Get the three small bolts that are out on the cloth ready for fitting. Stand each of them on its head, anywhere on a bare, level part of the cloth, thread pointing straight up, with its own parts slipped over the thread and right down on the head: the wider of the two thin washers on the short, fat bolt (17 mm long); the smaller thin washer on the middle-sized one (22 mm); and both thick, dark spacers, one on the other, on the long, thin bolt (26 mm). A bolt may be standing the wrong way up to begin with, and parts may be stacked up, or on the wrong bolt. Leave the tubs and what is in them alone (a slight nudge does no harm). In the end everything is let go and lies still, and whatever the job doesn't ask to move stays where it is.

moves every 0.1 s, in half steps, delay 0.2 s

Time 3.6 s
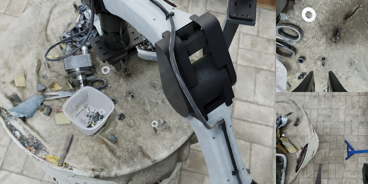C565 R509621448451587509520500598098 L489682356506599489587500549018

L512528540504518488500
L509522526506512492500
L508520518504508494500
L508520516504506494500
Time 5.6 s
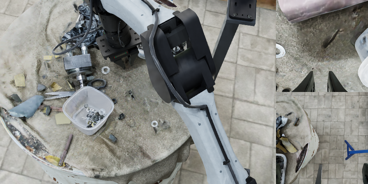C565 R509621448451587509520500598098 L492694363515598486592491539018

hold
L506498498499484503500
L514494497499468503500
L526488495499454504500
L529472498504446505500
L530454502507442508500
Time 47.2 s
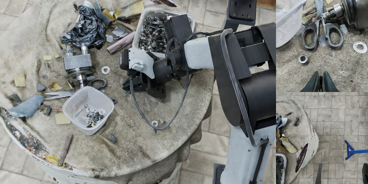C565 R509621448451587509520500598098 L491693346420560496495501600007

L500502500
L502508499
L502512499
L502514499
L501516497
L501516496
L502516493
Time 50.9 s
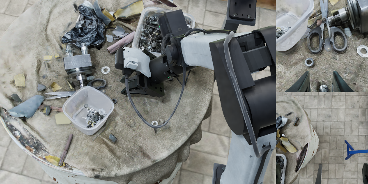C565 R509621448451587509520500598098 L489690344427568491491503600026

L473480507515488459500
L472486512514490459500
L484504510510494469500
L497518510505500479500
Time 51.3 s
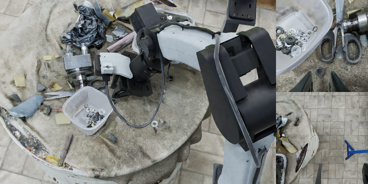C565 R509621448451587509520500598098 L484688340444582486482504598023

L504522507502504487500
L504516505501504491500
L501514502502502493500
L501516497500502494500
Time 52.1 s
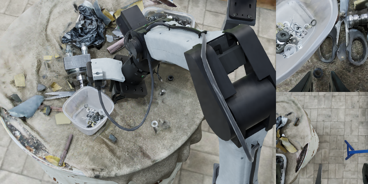C565 R509621448451587509520500598098 L484694340451586486481505598023

L499506496
L499504496
L499504496
L499504496
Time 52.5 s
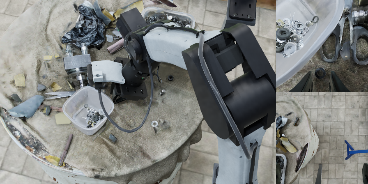C565 R509621448451587509520500598098 L485695339452587486481506598023

L499504498
hold
hold
hold
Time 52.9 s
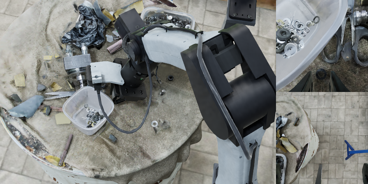C565 R509621448451587509520500598098 L484695339454588486481506598023

hold
hold
L499504498
L497510499
L497510499
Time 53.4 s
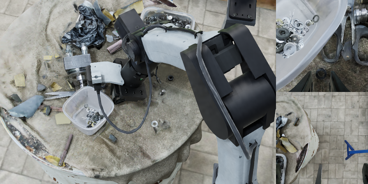C565 R509621448451587509520500598098 L484696339454588486481506598023

L499514498
L501514497
L501510497
L501504497
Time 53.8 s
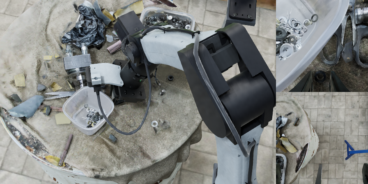C565 R509621448451587509520500598098 L484698339454588486481506598023

hold
hold
hold
L500500500501500502487
L500500500501500502487
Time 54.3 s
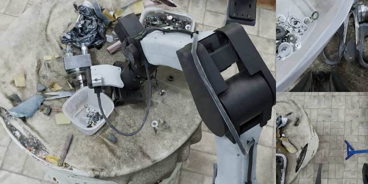C565 R509621448451587509520500598098 L484698339454588486481506598023

L500500500498500501494
hold
hold
hold
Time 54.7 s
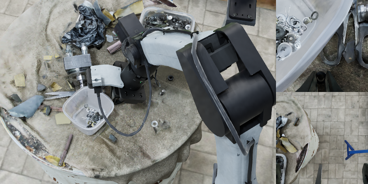C565 R509621448451587509520500598098 L484699339454588486481506598013

L494482508503500503506
L489466517508500506500
L488434521509500508500
L486404526511500507500
L493362534516502509500
L502332542521504512500
L498364539523504511500
L523398541524508509500
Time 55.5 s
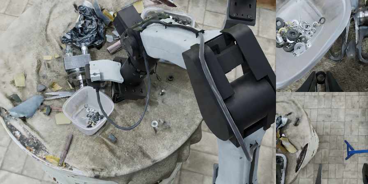C565 R509621448451587509520500598098 L485684338455588484482509598013

L552426533518510502500
L573426534517514500500
L552434533520508502500
L554448528520508502500
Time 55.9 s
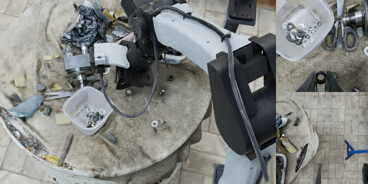C565 R509621448451587509520500598098 L492677341455588488488508599013

L565466524518508498500
L587472525518512496500
L570478514513508495500
L561504504511506496500
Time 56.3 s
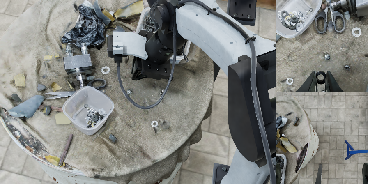C565 R509621448451587509520500598098 L501673345454589495495503600013

L553524501511504496500
L553530501509506495500
L546522505511506494500
L532506508511504496500
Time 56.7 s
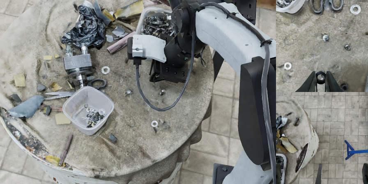C565 R509621448451587509520500598098 L510679344457590496500504600013

L523506505510502499500
L515506506510500499500
L511508502508498499500
L510506503508498499500
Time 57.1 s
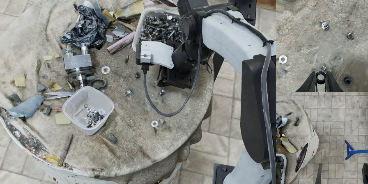C565 R509621448451587509520500598098 L513683344457590498502503600013

L510508505508500497500
L510508503506500498500
L510510503
L510512503
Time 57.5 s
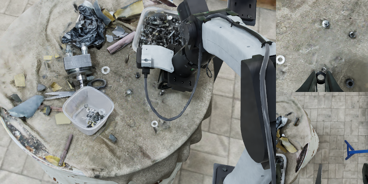C565 R509621448451587509520500598098 L513686343457590499502502600013

L510508503
L510506503
L510502505
L510502505
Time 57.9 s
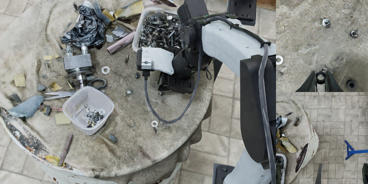C565 R509621448451587509520500598098 L513687343457590499501502600013

L510502505
L510502505
L508502504
L505500502
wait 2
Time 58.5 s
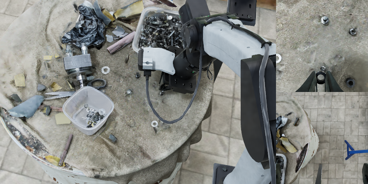C565 R509621448451587509520500598098 L514687344458591500502501600013

hold
hold
L501504502
L499510503
L499514503
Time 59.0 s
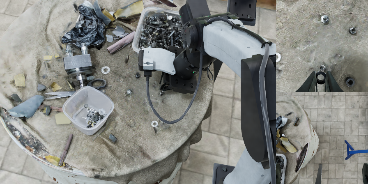C565 R509621448451587509520500598098 L514688344458591501501500600013

L500514500
L499514498
L499512498
L499510498
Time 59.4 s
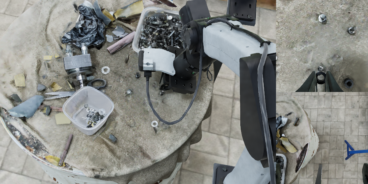C565 R509621448451587509520500598098 L514689344458591501501499600013

L499506496
L499504498
L499504498
L499504498
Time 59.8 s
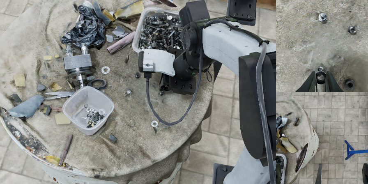C565 R509621448451587509520500598098 L514690344458591501501500600013

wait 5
L499506498497500499500
L501510496496500499500
L501512496
L501512496496500499500
L499508498
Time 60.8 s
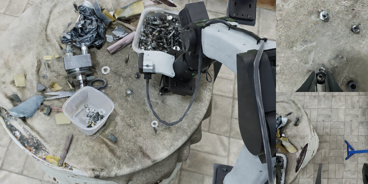C565 R509621448451587509520500598098 L514691344459591499501502600013

L499504498
L499504498
hold
hold
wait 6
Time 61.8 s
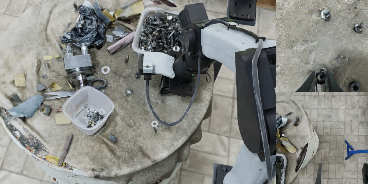C565 R509621448451587509520500598098 L514692343459591498501503600013

L499492503
L499490504
L499490504
L498498507
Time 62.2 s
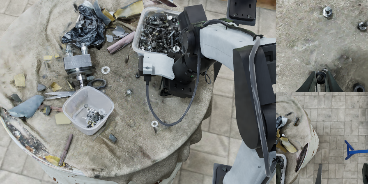C565 R509621448451587509520500598098 L514693343459591497501504600013

L499502509
L499506509
L499512504
L501518502
L501522497
L502520493
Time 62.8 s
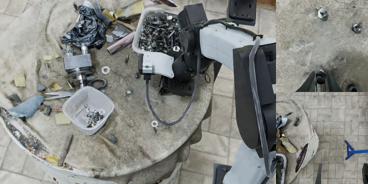C565 R509621448451587509520500598098 L514694345458591500501501600013

L502514493
L501510496
L501508497
L501508497
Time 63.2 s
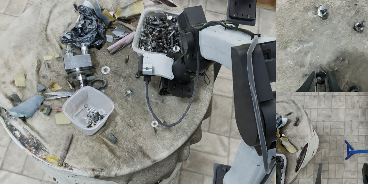C565 R509621448451587509520500598098 L514695344459591498501502600013

L501508497
L501508497
L501504497
hold
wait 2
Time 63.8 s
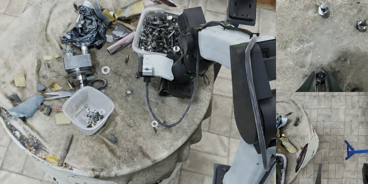C565 R509621448451587509520500598098 L514696344459591498501503600013

L500500500500500500518
L500500500500500500518
L500500500500500500510
hold
hold
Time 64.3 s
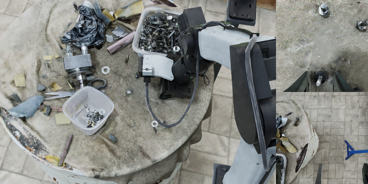C565 R509621448451587509520500598098 L514696344459591498501503600030

hold
L499486509504500501500
L496470520509500501500
L496462520511500502500
L496452520514500504500
L496442520518500502500
L496432520520500504500
L497428528517500494500
L497428535513498483500
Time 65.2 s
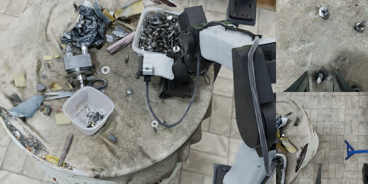C565 R509621448451587509520500598098 L514693344458591501501500600030

L502440550512498468495
L503452558511498458495
L512476553505500452494
L519494550501502447500
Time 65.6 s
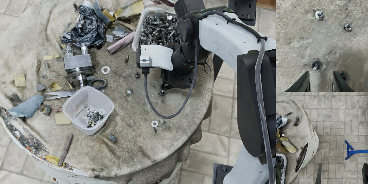C565 R509621448451587509520500598098 L515685348469595500499499600026

L523498549500504445500
L522496552505502446500
L519498550505502446500
L519502549505502446500
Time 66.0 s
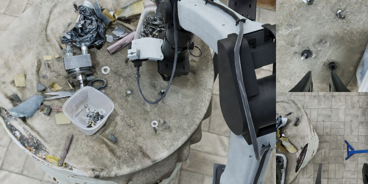C565 R509621448451587509520500598098 L518687352496600494498506600023

L514510535505502458500
L512512523507502472500
L509508514507502483500
L504504511507502489500
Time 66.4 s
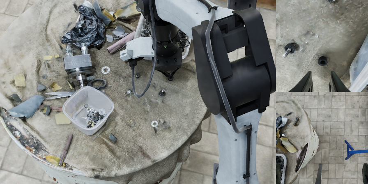C565 R509621448451587509520500598098 L520691355517598490500510600023

L500508506504500492500
L499510503502500493500
L499514498501500491500
L501516496501500491500
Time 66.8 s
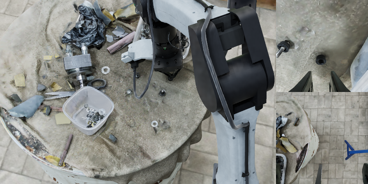C565 R509621448451587509520500598098 L521693356520597491501510600023

L501514496500500494500
L499508496500500494500
L497504499
hold
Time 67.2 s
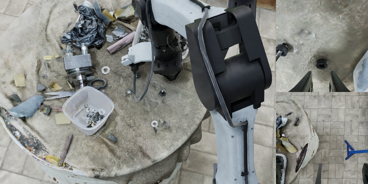C565 R509621448451587509520500598098 L521695355522597490501510599023

hold
hold
hold
hold
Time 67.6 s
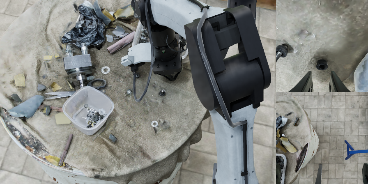C565 R509621448451587509520500598098 L521695355523597490501510599023

hold
hold
hold
hold
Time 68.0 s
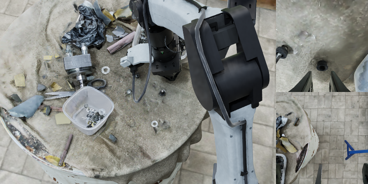C565 R509621448451587509520500598098 L521695355524597490501510600023

L501504502
L505510502
L505512502
L506516500
L508518499
L508514497
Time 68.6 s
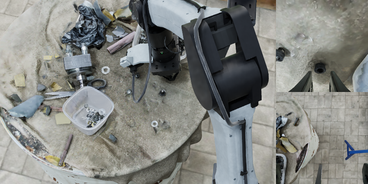C565 R509621448451587509520500598098 L521696356524597491501509600023

L508508497
L506504500
L506502500
L506502500
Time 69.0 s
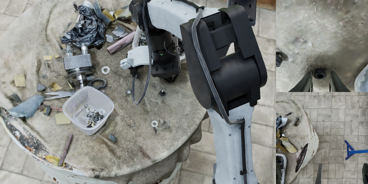C565 R509621448451587509520500598098 L521698355524597491501509600023

L506502498
hold
hold
hold
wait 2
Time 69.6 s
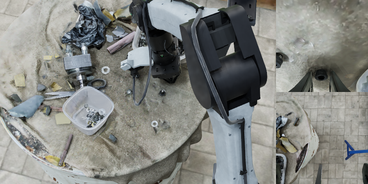C565 R509621448451587509520500598098 L521698355524597490500510600023

L501498502501500502487
L501498502501500502487
L501498502500500500494
hold
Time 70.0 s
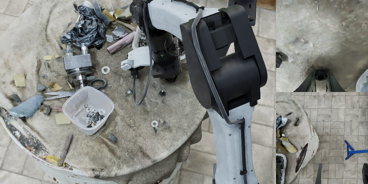C565 R509621448451587509520500598098 L522698355524597490500510600014

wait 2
L495482510505500502505
L491468518510500505500
L489438523513500506500
L488408527515500506500
